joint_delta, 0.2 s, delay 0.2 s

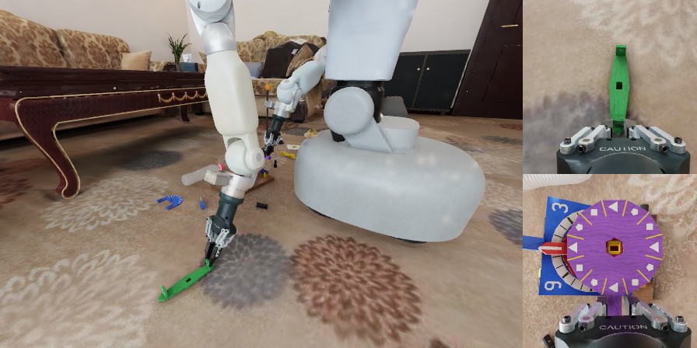R joints -10 57 -69 98 129 1 49, 356 -1 140, 20 28 -94, -14 -94 -31, 23. L joints -8 -54 139 -80 131 -35 11, 218 542 26, 8 50 -86, 99 -17 0, 16. Camera -126 840 474, 47 -78 -41, -86 -52 0

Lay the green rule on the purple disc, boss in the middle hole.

R503502501496500498503507 L479511500473498494506484
